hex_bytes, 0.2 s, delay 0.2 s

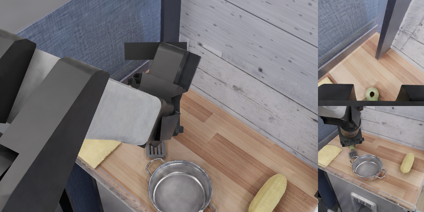R -7 596 430, -3 70 72, 100 2 3, 17. Camera 613, 0 78 62, 100 0 0

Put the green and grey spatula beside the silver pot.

86D9247A16348639A0FFF
